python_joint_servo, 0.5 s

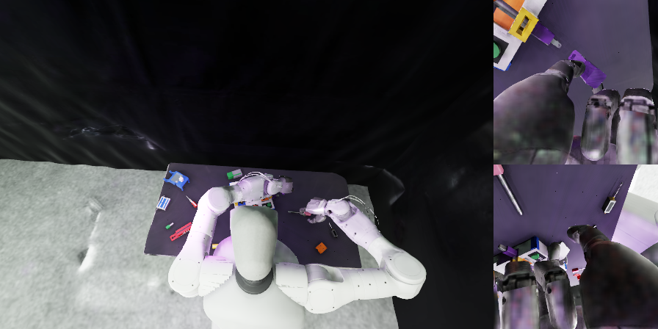R joints 144 -79 -68 110 -114 1 31, 346 -272 168, -11 14 -98, -77 -64 0, 21, tips -38 -80 197, -34 -106 195, -18 -75 99, 1 -78 91, 19 -87 80. L joints 96 4 -29 55 -129 -4 10, 528 -167 117, 47 -4 -88, 24 -95 17, 19, tips -41 82 195, -41 111 196, -17 75 101, 3 76 93, 21 82 84. Camera -86 36 1324, 53 2 -85, 8 -100 2
right.servo_j([2.509, -1.377, -1.183, 1.918, -1.984, 0.018, 0.545])
right.gripper.move(0.021)
right.move_thumb(-0.038, -0.080, 0.197)
right.move_index(-0.034, -0.106, 0.195)
right.move_middle(-0.018, -0.075, 0.099)
right.move_ring(0.001, -0.078, 0.091)
right.move_little(0.019, -0.087, 0.080)
left.servo_j([1.669, 0.071, -0.513, 0.953, -2.248, -0.066, 0.174])
left.gripper.move(0.019)
left.move_thumb(-0.041, 0.082, 0.195)
left.move_index(-0.041, 0.111, 0.196)
left.move_middle(-0.017, 0.075, 0.101)
left.move_ring(0.003, 0.076, 0.093)
left.move_little(0.021, 0.082, 0.084)

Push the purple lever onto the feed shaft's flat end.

right.gripper.move(0.023)
right.move_index(-0.034, -0.105, 0.195)
left.servo_j([1.647, 0.078, -0.521, 0.933, -2.257, -0.081, 0.165])
left.gripper.move(0.012)
left.move_thumb(-0.041, 0.081, 0.195)
